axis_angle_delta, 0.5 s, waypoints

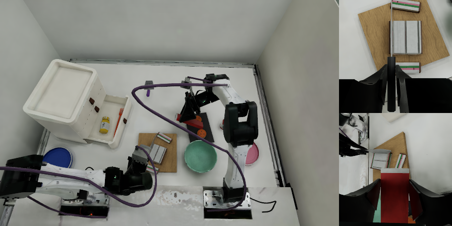R 336 -104 138, -24 88 -41, 78 -8 -62, 50. L 131 61 83, 77 -27 -58, -33 -94 1, 14. Camera -89 -42 963, 47 0 -88, 3 -100 2

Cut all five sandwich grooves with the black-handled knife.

right position: 0.0 0.0 0.0; rotation: -0.45 0.80 -0.40 0.2; gripper: 3.5
left position: -0.1 -0.1 -0.3; rotation: 0.54 0.31 -0.79 0.7; gripper: 0.0
